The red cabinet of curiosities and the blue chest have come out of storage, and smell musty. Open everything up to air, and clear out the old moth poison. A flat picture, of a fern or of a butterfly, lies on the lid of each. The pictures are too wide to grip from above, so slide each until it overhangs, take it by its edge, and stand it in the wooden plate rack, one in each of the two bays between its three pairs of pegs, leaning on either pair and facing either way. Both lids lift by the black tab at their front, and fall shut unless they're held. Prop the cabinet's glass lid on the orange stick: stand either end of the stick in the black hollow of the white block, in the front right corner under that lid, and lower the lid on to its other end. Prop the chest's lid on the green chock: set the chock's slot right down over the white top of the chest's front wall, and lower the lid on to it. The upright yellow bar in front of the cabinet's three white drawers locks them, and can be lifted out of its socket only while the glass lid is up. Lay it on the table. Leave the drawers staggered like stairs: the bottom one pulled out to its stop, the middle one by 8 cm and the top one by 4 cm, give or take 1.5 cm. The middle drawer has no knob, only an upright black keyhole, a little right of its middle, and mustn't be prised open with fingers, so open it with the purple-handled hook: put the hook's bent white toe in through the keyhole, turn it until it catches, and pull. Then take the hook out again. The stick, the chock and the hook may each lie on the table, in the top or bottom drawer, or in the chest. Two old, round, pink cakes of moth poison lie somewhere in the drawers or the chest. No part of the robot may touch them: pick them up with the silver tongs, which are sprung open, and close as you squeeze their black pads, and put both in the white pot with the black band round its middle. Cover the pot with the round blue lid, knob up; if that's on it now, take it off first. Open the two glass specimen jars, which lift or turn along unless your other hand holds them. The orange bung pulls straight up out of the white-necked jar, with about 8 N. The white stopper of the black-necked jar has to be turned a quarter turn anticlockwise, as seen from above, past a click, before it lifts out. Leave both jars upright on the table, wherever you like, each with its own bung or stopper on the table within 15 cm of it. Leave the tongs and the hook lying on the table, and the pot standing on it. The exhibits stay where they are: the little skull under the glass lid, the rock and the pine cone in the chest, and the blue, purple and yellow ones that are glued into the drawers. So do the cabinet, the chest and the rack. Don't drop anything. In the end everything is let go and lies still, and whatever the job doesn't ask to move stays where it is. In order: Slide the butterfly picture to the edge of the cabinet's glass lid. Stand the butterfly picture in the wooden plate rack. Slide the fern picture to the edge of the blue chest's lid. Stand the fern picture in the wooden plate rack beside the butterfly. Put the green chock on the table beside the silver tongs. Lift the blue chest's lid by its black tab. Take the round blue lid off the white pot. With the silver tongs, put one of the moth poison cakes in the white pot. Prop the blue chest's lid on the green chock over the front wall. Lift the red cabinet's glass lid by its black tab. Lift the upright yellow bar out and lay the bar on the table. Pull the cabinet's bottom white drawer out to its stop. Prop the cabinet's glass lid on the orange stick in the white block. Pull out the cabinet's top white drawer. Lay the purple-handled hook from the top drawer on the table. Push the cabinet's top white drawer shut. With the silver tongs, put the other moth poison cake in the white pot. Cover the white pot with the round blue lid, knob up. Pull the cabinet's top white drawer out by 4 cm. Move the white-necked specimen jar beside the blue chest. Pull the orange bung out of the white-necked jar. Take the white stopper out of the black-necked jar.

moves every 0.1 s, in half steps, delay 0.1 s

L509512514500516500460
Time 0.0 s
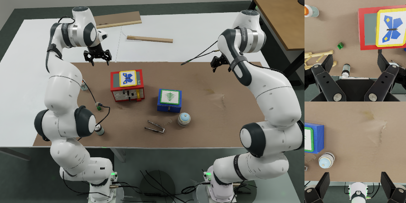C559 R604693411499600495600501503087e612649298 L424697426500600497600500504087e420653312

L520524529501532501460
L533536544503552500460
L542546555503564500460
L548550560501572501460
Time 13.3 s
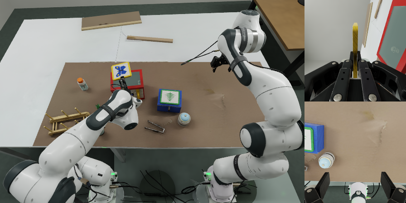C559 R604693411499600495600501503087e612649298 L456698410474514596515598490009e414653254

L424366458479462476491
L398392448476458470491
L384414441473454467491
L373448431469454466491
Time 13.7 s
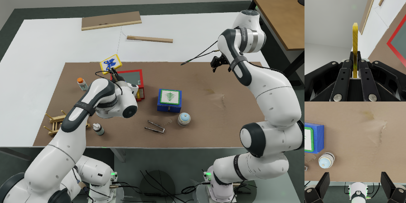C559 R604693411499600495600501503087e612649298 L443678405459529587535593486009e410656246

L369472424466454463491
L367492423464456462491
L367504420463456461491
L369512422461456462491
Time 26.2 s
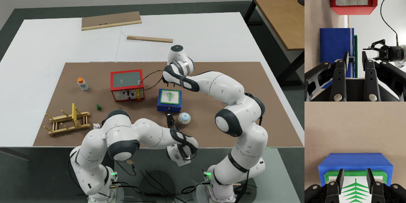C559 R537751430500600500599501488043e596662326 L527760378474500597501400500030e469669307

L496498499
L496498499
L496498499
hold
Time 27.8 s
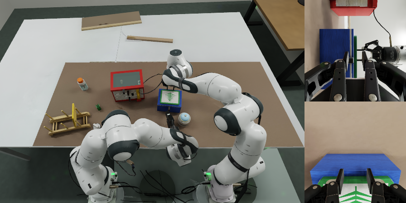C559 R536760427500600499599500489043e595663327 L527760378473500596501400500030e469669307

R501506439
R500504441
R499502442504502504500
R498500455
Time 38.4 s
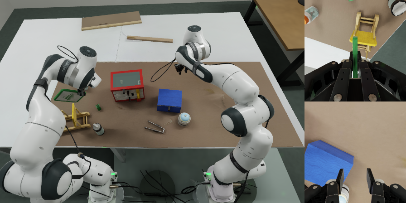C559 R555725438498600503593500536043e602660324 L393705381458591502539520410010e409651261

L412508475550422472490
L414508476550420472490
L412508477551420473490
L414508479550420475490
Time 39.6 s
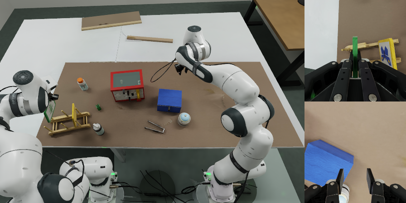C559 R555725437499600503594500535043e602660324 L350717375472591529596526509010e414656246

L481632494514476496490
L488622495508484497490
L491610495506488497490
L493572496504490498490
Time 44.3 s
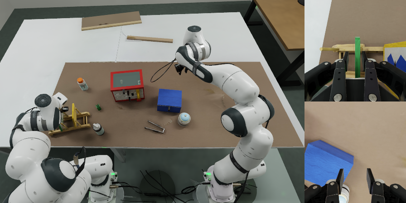C559 R555725438499600503594500535043e602660324 L348749375469590530594526521030e415652254

hold
hold
hold
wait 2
L511480494
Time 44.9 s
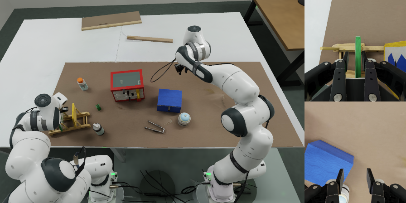C559 R555725438499600503594500535043e602660324 L348749374469590529594526521030e415653254

L518460486501502499500
L523436486500502497500
L526420486
L520400499491498492524
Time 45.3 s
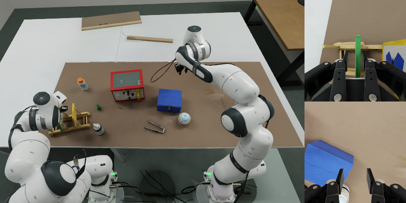C559 R555725438499600503594500535043e602660324 L350744373470591528594525522030e415653252

L515388511482492490524
L523386534469484483523
L533392556461478478511
L556422575456476474500
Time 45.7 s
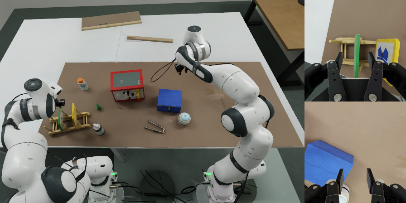C559 R555725438499600503594500535043e602660324 L354726374477596516595519526054e415653254

L574450591455472473500
L587478600452472473500
L596490603452472473500
L596508603453472471500
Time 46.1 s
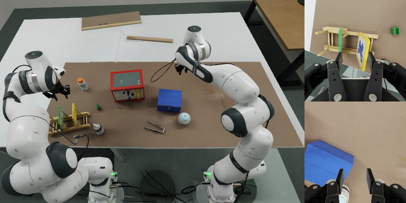C559 R555725438499600503594500535043e602660324 L370719384493599491594510534054e413649276

L596520603455472473500
L585548591456472474500
L579570580458474475500
L561598561463476478500
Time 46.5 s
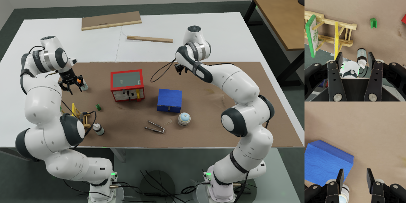C559 R555725438499600503594500535043e602660324 L388724396511595469590503543054e413650301

L546616547469480480500
L527632535478482486500
L516642528485484487500
L505642524488486489500
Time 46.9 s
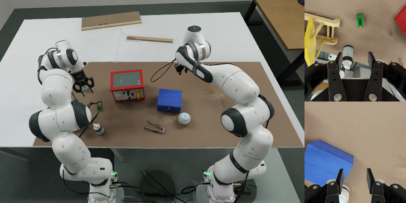C559 R555725438499600503594500535043e602660324 L398742401524587457587501549054e413657319

L498642523491486489500
L495636512491486492500
L494630503491488492500
L490592499496492496500
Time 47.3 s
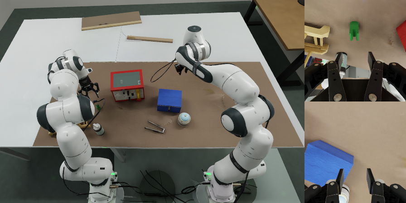C559 R555725438499600503594500535043e602660324 L400761403530582451585500553054e413662329

L486556501501494499500
L483528504506496500500
L483512504507496501500
L482510505507496501500
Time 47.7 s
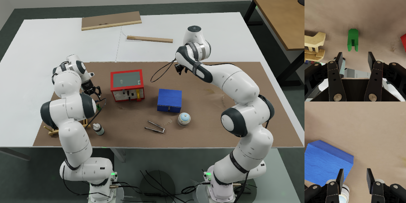C559 R555725438499600503594500535043e602660324 L401767402532580449584501554054e412665333

L482510505507496501500
L484508499506496500500
L490506496
L498504493
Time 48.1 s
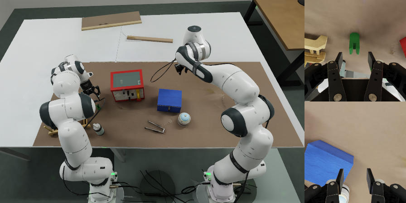C559 R555725438499600503594500535043e602660324 L398768403532581452583500556054e411665332

L503502494
L505500494
L503500497
hold
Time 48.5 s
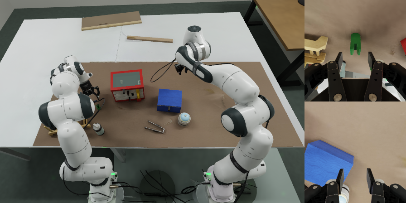C559 R555725438499600503594500535043e602660324 L399768403533581452583500556054e411665332

hold
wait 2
L503514497
L505526494501500501500
L507538490
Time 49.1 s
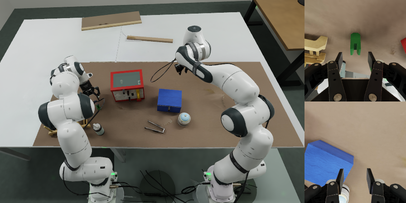C559 R555725438499600503594500535043e602660324 L398770402532582453583500556054e411664331

L511542488
L512542487501502499500
L514542488
L514540488
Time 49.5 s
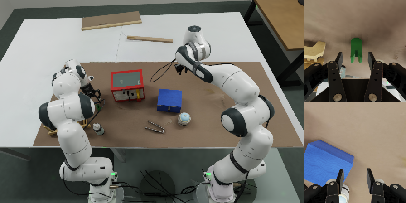C559 R555725438499600503594500535043e602660324 L399776400532582453583499555054e411664331

L512538489497502500500
L510526495
L506516500
L502510504
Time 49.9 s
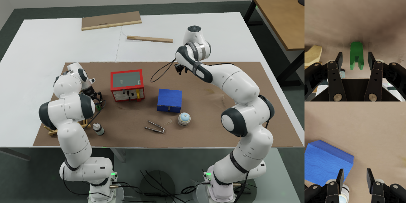C559 R555725438499600503594500535043e602660324 L401780398532582452583499555054e412665331

L500508506
L500508506
L500508506
L500508506
L499506507
L497504506
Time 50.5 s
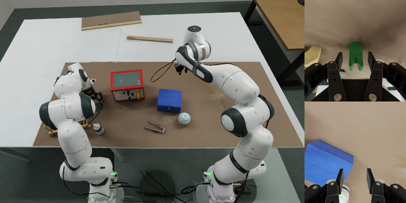C559 R555726438499600503594500535043e602660324 L401780398532582452584499555054e412665332

L496500507
L496498507
L497496506
L497496503
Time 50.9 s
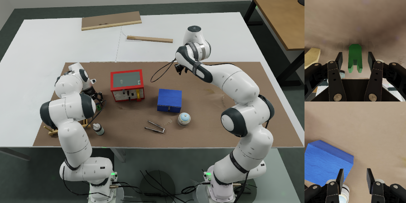C559 R555726438499600503594500535043e602660324 L401781399532582452584499555054e412665333

hold
hold
L501498496
L503498494
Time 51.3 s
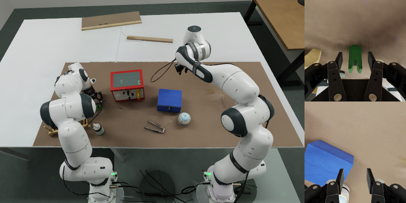C559 R555726438499600503594500535043e602660324 L401781399532582452584500555054e412665333

L504498496
L503498497
L501498496
hold
L501498499500498500460
L501498499500500500460
L501498499500500500460
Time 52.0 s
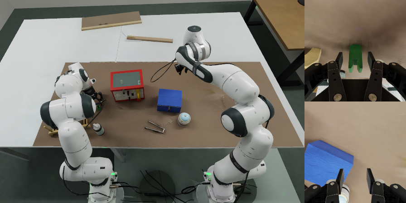C559 R555726438499600503594500535043e602660324 L401781399532582452584500555038e412665333

L500500500500500500462
L500500500500500500475
L500500500500500500475
L500500500500500500475
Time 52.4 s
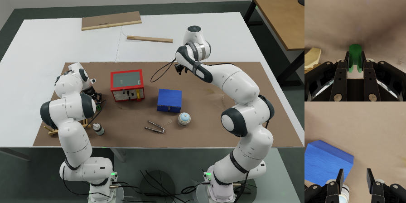C559 R555726438499600503594500535043e602660324 L401781399532582452584500555025e412665333

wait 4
L503478497
L503454494
L517444481510510492490
L531440469521520486490
L551452452531532477490
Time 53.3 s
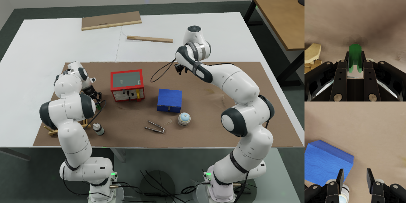C559 R555726438499600503594500535043e602660324 L402776399533582452586496552025e412663329

L568468437540542471490
L577484432546546467490
L580492429548550465490
L583496429551552465490
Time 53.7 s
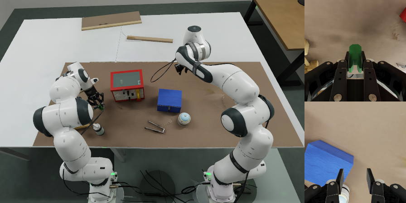C559 R555726438499600503594500535043e602660324 L414771391538583460592471525025e414656317

L581498431551552465490
L582498434552552466490
L580500435552552466490
L579500437551554468490
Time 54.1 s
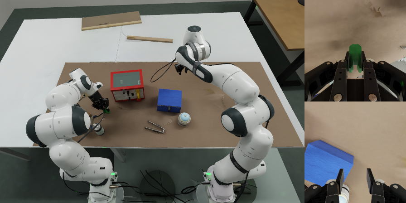C559 R555726438499600503594500535043e602660324 L425771384544583466588452496025e415652307

L579500437551554468490
L579502437551554468490
L578502438552552466490
L578502438552552466490
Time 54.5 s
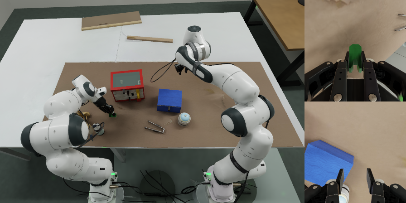C559 R555726438499600503594500535043e602660324 L437771376552581471571441461025e416649297

L575502438552552466490
L575502438552552469490
L575502441552552469490
L576502440551552468490
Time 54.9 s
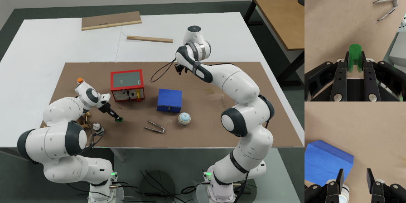C559 R555726438499600503594500535043e602660324 L449770368560576474544442432025e416648290

L576504440551552468490
L575504441551552468490
L575506441549550469490
L574506443548550468490
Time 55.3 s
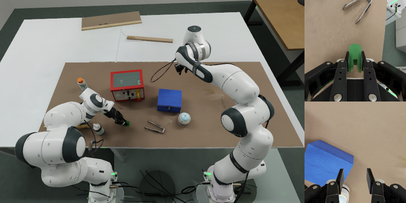C559 R555726438499600503594500535043e602660324 L462770360567569472511454412025e416648287

L574506443548550468490
L572508441548552468490
L572508441546552467490
L569516444545550468490
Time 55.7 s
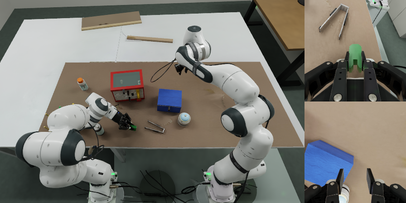C559 R555726438499600503594500535043e602660324 L474770352572562468478476405025e417648286

L565524449542548468490
L549542464532534480490
L533558476521522489490
L518558486514512496490
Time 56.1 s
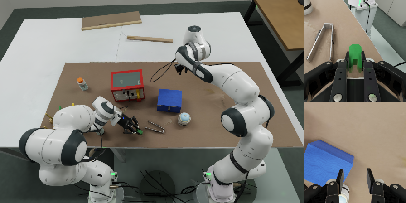C559 R555726438499600503594500535043e602660324 L483772345574556463458497410025e418648289

L508554491508508500490
L502546491506504503490
L500540492504502504490
L498530496504502504490
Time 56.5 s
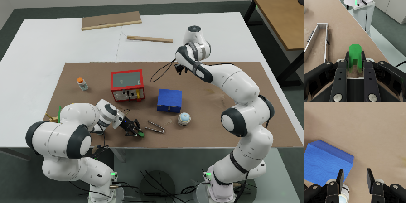C559 R555726438499600503594500535043e602660324 L484778343574555462454500411024e420648295

L499524499506500505490
L499518501505500507490
L499516501505500507490
L500514500505500507490
